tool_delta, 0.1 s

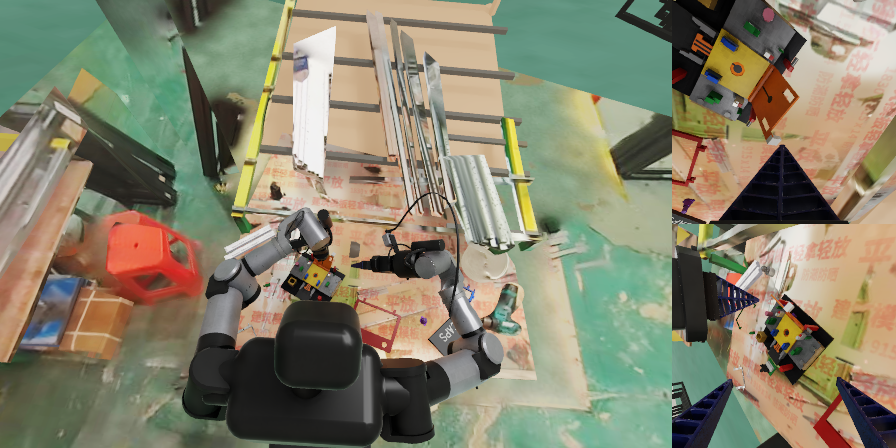R 114 1152 371, -69 68 26, 72 67 16, 102. L -27 1203 455, 8 99 13, -13 -12 98, 0. Camera 1379, 1 91 42, 100 -1 0

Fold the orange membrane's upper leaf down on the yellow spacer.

R500500500500500500501 L497507513500497460500
